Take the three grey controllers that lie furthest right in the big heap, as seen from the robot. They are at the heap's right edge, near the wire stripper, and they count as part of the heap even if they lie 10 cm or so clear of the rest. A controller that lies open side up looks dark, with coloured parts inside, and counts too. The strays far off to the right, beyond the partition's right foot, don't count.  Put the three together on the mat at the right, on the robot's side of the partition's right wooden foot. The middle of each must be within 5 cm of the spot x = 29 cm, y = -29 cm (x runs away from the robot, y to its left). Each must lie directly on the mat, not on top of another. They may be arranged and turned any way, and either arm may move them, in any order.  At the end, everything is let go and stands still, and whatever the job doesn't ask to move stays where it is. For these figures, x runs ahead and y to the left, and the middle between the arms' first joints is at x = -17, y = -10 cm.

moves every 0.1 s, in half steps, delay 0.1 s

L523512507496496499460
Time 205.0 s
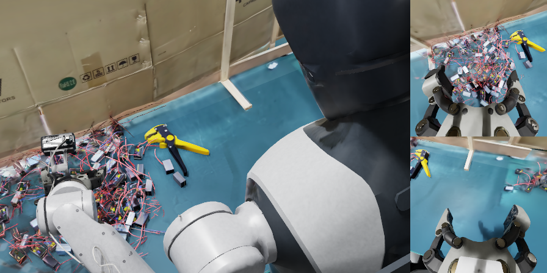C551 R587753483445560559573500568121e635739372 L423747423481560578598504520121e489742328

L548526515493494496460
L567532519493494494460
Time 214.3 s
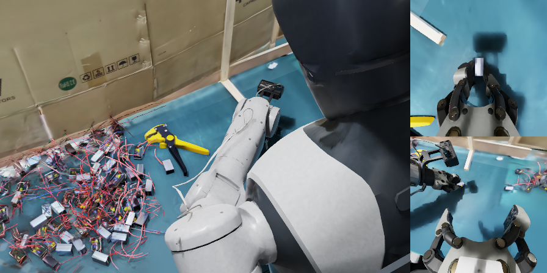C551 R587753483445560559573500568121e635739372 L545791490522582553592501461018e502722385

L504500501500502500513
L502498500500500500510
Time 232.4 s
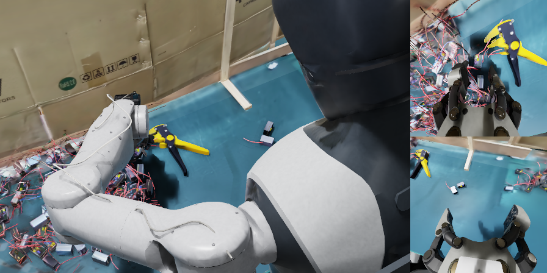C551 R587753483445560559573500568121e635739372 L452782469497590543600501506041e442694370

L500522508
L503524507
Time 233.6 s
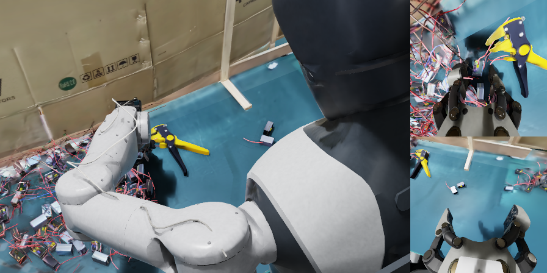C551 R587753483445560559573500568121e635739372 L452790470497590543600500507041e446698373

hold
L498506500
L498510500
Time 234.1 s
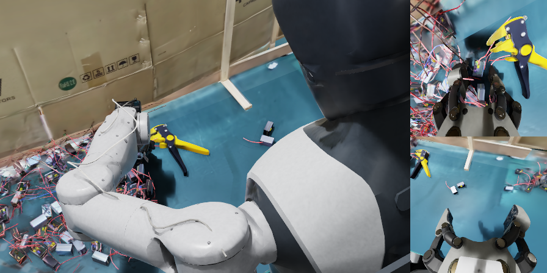C551 R587753483445560559573500568121e635739372 L452791470497590543600500506041e446698373

L502506500500500500460
L502504500500500500460
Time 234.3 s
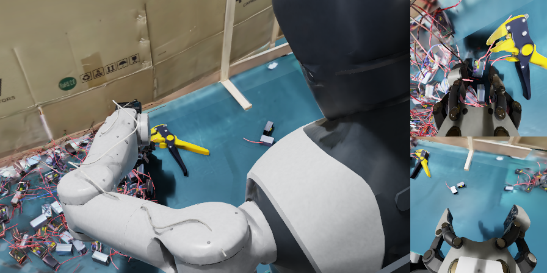C551 R587753483445560559573500568121e635739372 L452792470497590543600500507027e446699373

L502502500500500500474
L502500500500500500478
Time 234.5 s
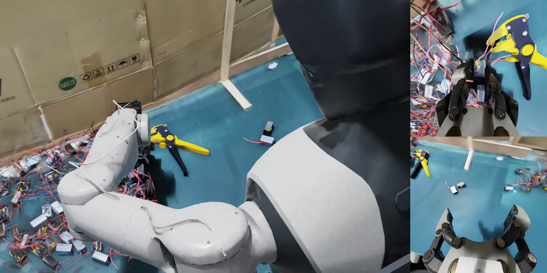C551 R587753483445560559573500568121e635739372 L452792470497590543600500507023e446699373

L502500500500500500478
L502500500500500500478
L500488498
L500476498
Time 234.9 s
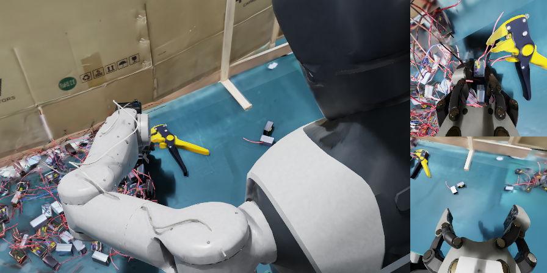C551 R587753483445560559573500568121e635739372 L453792470497590543600500506023e446698373

L498458502
L497444503
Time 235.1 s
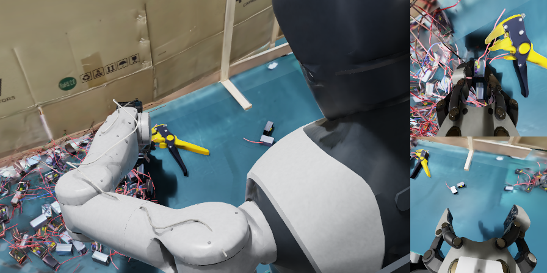C551 R587753483445560559573500568121e635739372 L453788470497591542600501506023e445697372

L507438506
L517438508
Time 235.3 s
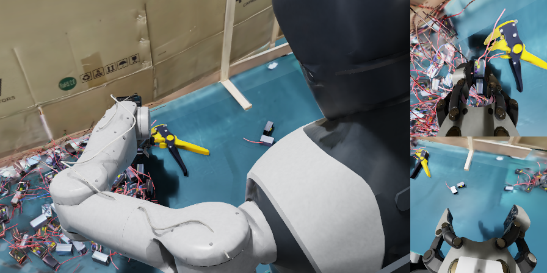C551 R587753483445560559573500568121e635739372 L453782470497591542600501507023e443694371

L513462505
L503484503
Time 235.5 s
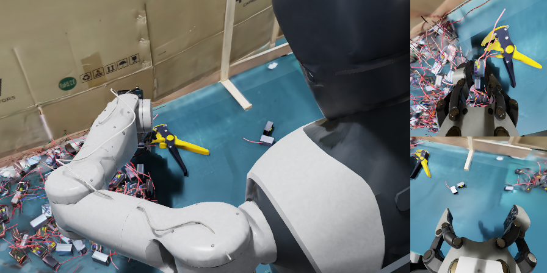C551 R587753483445560559573500568121e635739372 L455778471497590543600500506023e442693371

L496498499
hold
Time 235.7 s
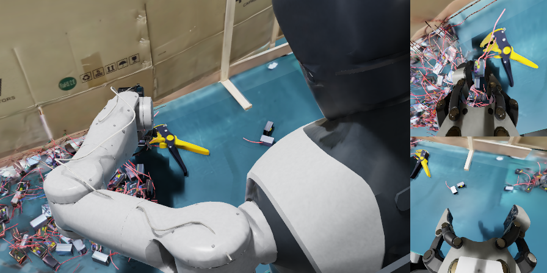C551 R587753483445560559573500568121e635739372 L455778471497590543600501506023e442692371

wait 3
L529496507500506500490
L559494513500512500490
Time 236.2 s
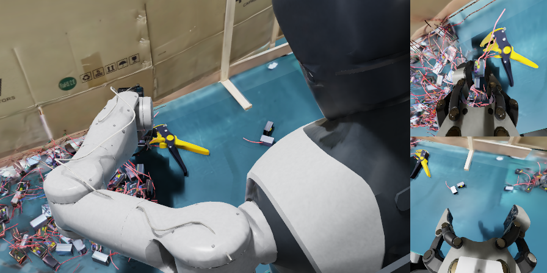C551 R587753483445560559573500568121e635739372 L456778471497590542600500506023e443692372

L551494512500510500490
L549496511500510500490
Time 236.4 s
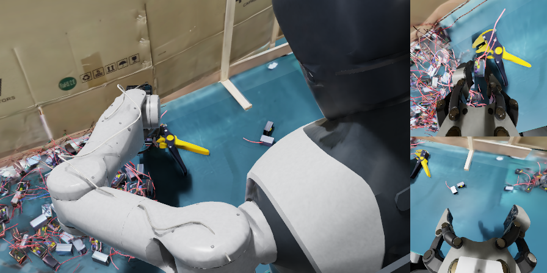C551 R587753483445560559573500568121e635739372 L463777472500590543600500501023e444692373

L557496513500514502490
L576494517500516500490
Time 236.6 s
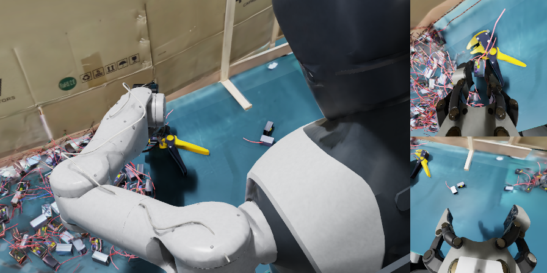C551 R587753483445560559573500568121e635739372 L468777473501591542600500497023e445692376

L547494511500510500490
L545496510500510500490
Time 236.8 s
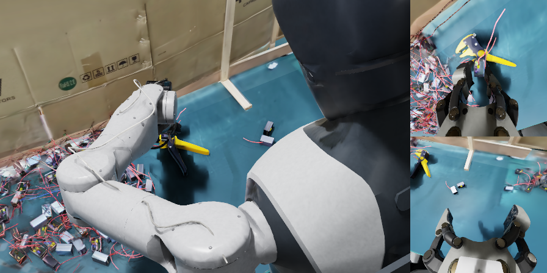C551 R587753483445560559573500568121e635739372 L474776475503591542600500493023e447692378

L556498515502514502490e523514517
L576496517502516500490e530518523
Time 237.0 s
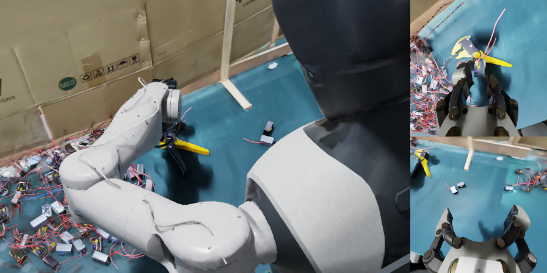C551 R587753483445560559573500568121e635739372 L478775476504590542599501488023e449693379

L553498510500510498490
L549500511500510500490
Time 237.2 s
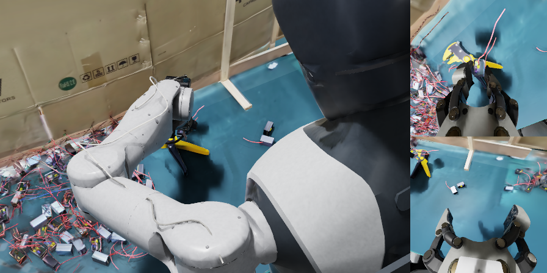C551 R587753483445560559573500568121e635739372 L485775477507590542599500484023e451694381

L558500515500512500490
L578498516500516500490
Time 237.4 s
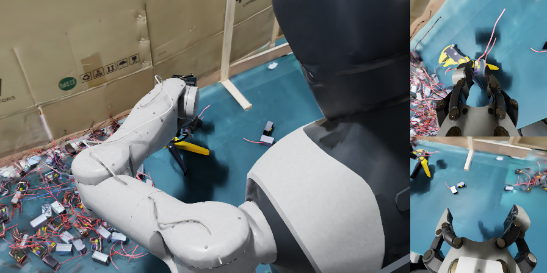C551 R587753483445560559573500568121e635739372 L491775479508590542598500480023e454695384

L549498511500510502490
L546500513500512500490
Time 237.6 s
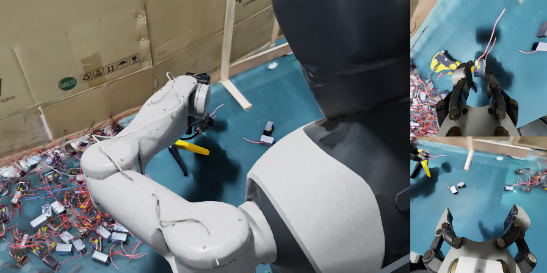C551 R587753483445560559573500568121e635739372 L497775480510591541597500476023e457695386

L556502515500514500490
L574502517500516500490
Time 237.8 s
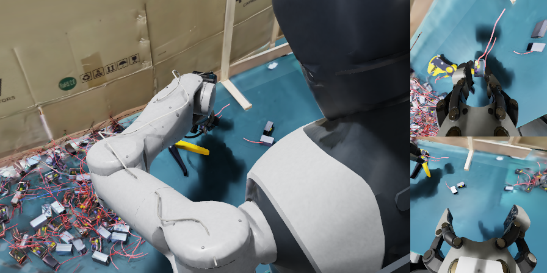C551 R587753483445560559573500568121e635739372 L502775481512591541596500472023e460695389

L551502512502510500490e531514515
L546502513502510502490e532516513
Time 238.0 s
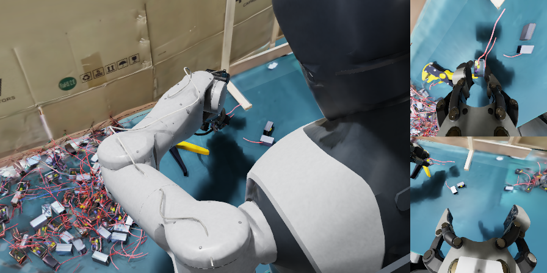C551 R587753483445560559573500568121e635739372 L508775483514590541594501467023e463696391

L561506512498512500490
L580504516500516498490
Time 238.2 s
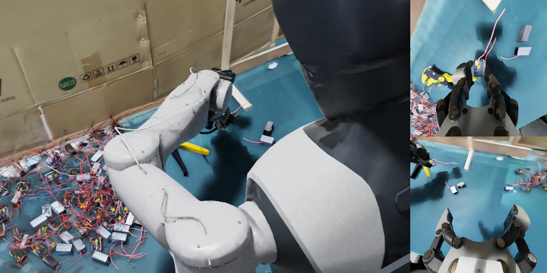C551 R587753483445560559573500568121e635739372 L514776484515591539593500463023e467697392

L545502510500508500490
L541510509500508500490
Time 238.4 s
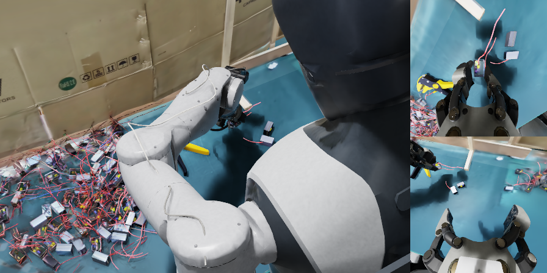C551 R587753483445560559573500568121e635739372 L520776485517590539591500460023e472698395

L555516512500512500490
L557514509500512500490
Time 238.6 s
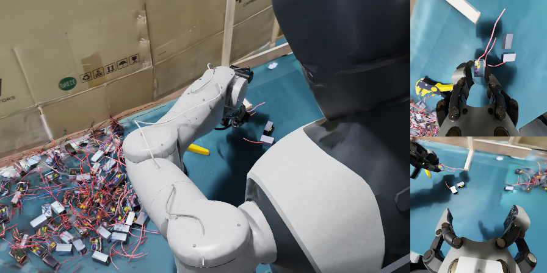C551 R587753483445560559573500568121e635739372 L525777487519591538590500456023e476698396

L541526507500508500490
L529536509502506502490
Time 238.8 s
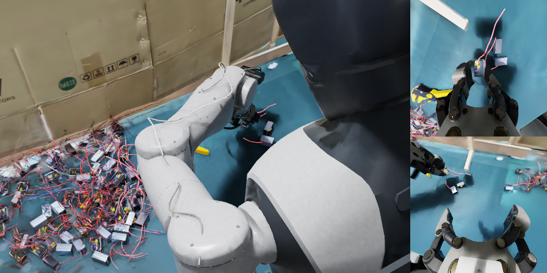C551 R587753483445560559573500568121e635739372 L529779488520590538588500453023e481699397

L526536502
L516530500
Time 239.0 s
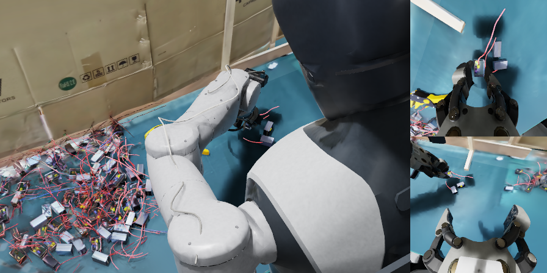C551 R587753483445560559573500568121e635739372 L532783488520590538588501452023e484700398

L506530501
L502526500500502500490
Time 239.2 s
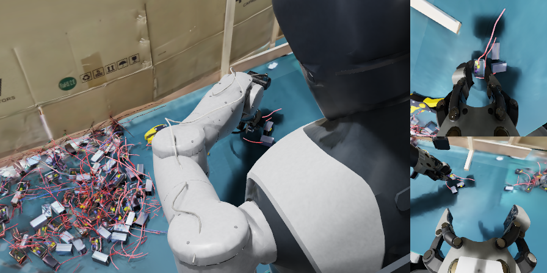C551 R587753483445560559573500568121e635739372 L532786488520590538588501452023e487701398

L504520499
L502512500
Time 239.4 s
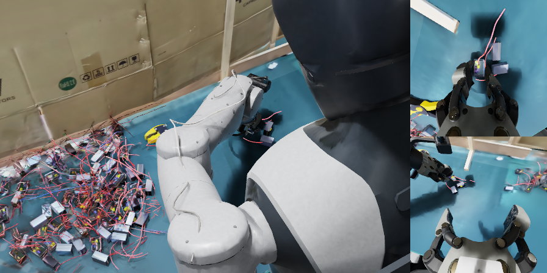C551 R587753483445560559573500568121e635739372 L533788488520590538587501451023e488702398

L502512498
L502512500
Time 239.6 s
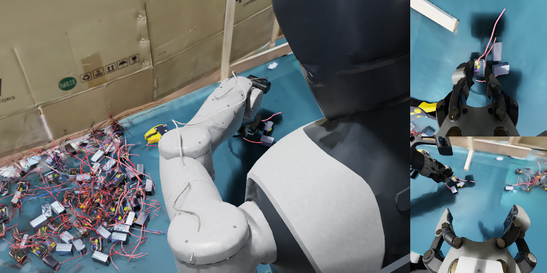C551 R587753483445560559573500568121e635739372 L533788488520590538587501451023e489702398

L502516498
L502514498
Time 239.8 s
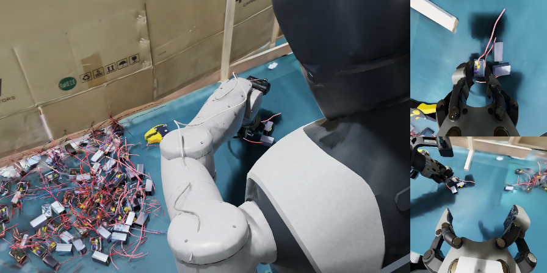C551 R587753483445560559573500568121e635739372 L533790488520590538587501451023e490703398

L502512498
L502508500
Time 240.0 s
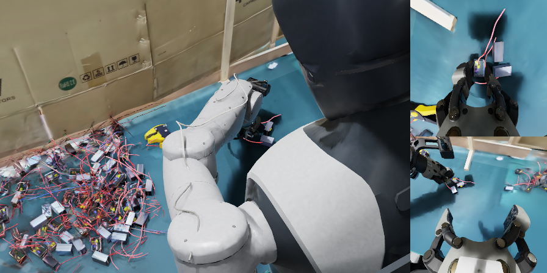C551 R587753483445560559573500568121e635739372 L533791488520590537587501451023e491703398

L502504500500500500514
L500502500500500500514
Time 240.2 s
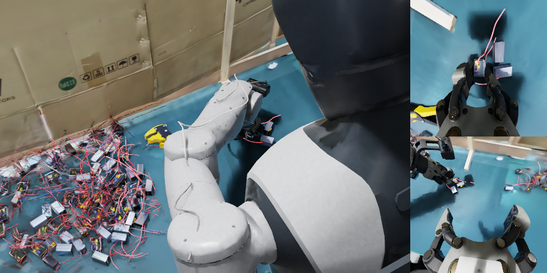C551 R587753483445560559573500568121e635739372 L533791488520590537587501451024e491703398

L502502498500502500511
hold
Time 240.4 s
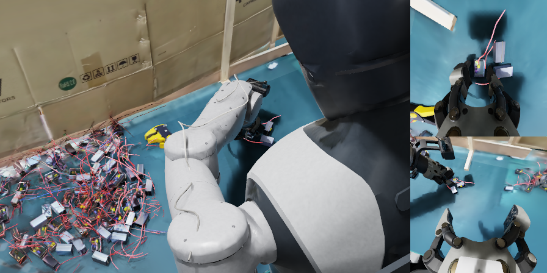C551 R587753483445560559573500568121e635739372 L533791488520591537587500451035e492703398

hold
hold
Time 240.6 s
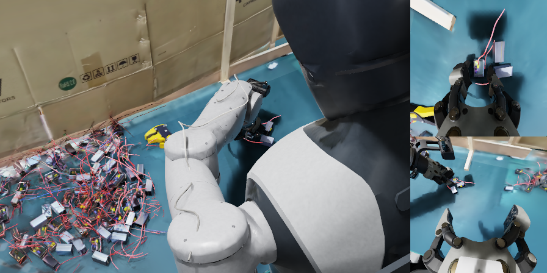C551 R587753483445560559573500568121e635739372 L533792488521590537587501451035e491703398

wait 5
L500488500
L500476500
L497456503
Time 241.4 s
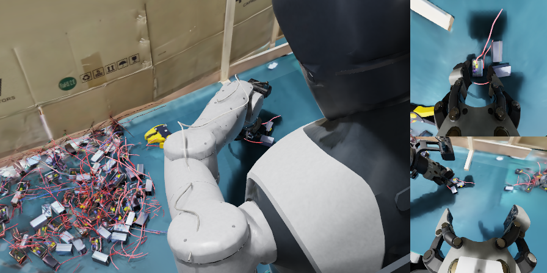C551 R587753483445560559573500568121e635739372 L533790488520591537587501450035e490702398

L497442503
L495424497500498498540
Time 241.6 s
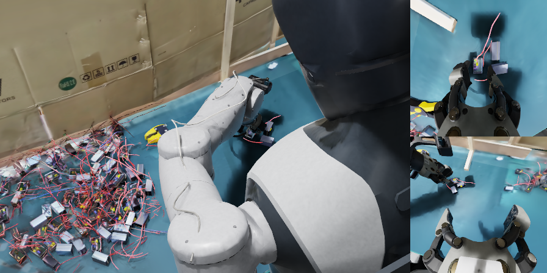C551 R587753483445560559573500568121e635739372 L533785488520591537587501451035e486700398

L490412490500500498540
L486408482502500500540
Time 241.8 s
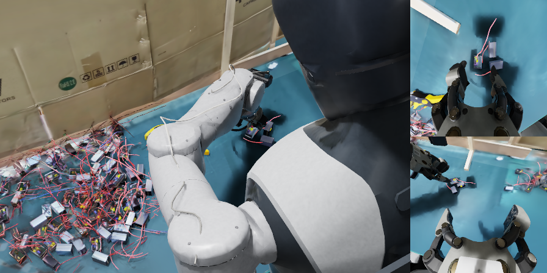C551 R587753483445560559573500568121e635739372 L532776486521591537587500451067e480697398

L483406476502500500540
L485420474500502498540e446486484
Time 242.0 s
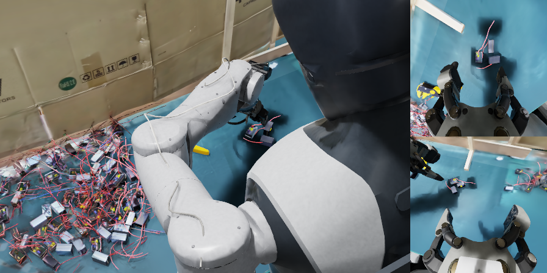C551 R587753483445560559573500568121e635739372 L531767483520591537587501451093e474694397

L484430478500500498527e456492484
L493462486500498498512
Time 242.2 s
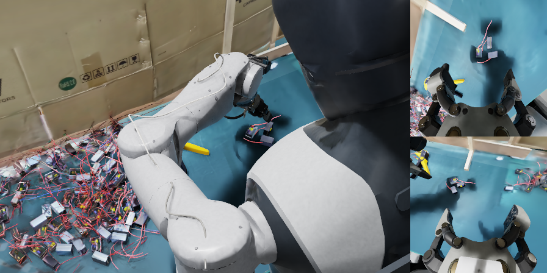C551 R587753483445560559573500568121e635739372 L529760481520591537587500451117e470693396

L497486497
hold
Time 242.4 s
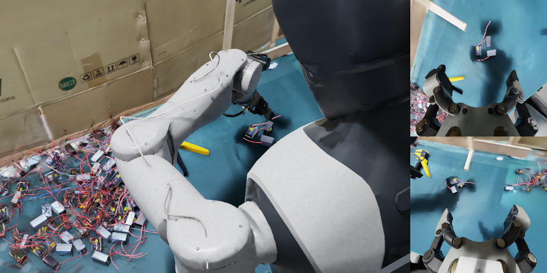C551 R587753483445560559573500568121e635739372 L529759481521590537587500451120e469693395

hold
hold
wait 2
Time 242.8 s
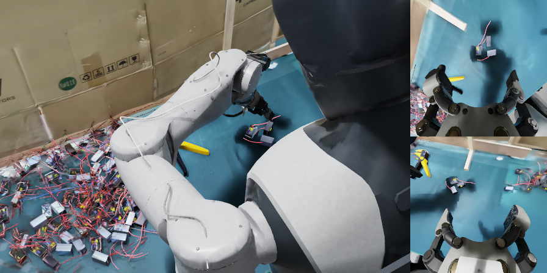C551 R587753483445560559573500568121e635739372 L529759481520590537587500451120e468693395

hold
hold
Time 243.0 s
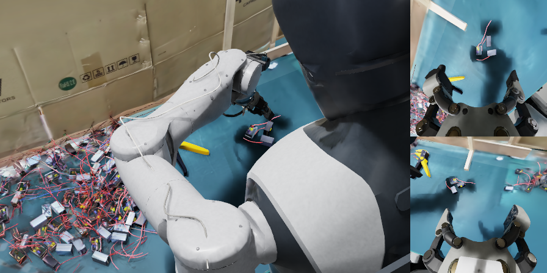C551 R587753483445560559573500568121e635739372 L529759481520591537587500451120e468693395

hold
hold
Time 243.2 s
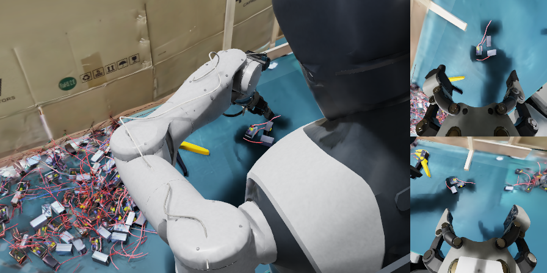C551 R587753483445560559573500568121e635739372 L529759481520591537587500451120e468693395

hold
hold
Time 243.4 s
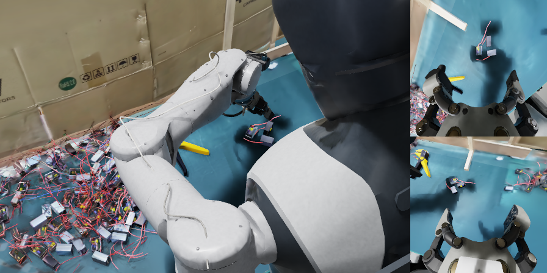C551 R587753483445560559573500568121e635739372 L529759481520591537587500451120e468693395

hold
hold
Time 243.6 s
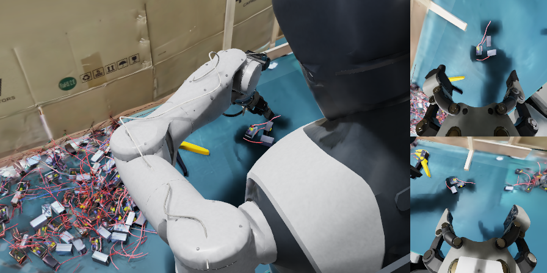C551 R587753483445560559573500568121e635739372 L529759481520591537587500451120e468693395

done
